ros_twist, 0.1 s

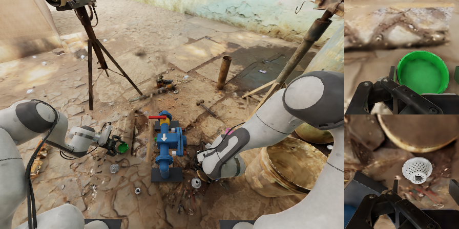R 281 -178 71, -24 25 -94, -71 -70 0, 76. L 490 356 17, -1 -77 -64, -100 0 1, 87. Camera 60 -12 919, 64 1 -76, 1 -100 -1

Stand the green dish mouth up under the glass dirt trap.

right_twist: {linear: {x: 0.000, y: 0.000, z: 0.000}, angular: {x: 0.00, y: 0.00, z: 0.00}}
right_gripper: {position: 0.077}
left_twist: {linear: {x: -0.004, y: 0.000, z: -0.002}, angular: {x: 0.00, y: 0.00, z: 0.00}}
left_gripper: {position: 0.083}
